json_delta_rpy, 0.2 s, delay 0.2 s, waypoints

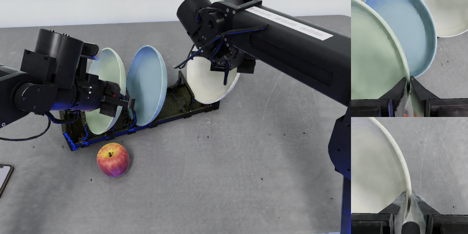R 456 -189 180, 54 -46 -71, -42 -87 25, 6. L 372 74 175, 55 -46 -70, -49 -85 18, 4. Camera -46 -15 621, 63 -4 -78, -6 -100 0

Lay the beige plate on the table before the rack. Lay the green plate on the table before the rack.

{"right": {"position": {"x": -32.4, "y": -38.1, "z": 50.0}, "rotation": {"roll": 0.3, "pitch": 0.4, "yaw": -0.1}, "grip": 0.00}, "left": {"position": {"x": -41.8, "y": -27.5, "z": 50.0}, "rotation": {"roll": -0.1, "pitch": 0.2, "yaw": -0.2}, "grip": 0.00}}
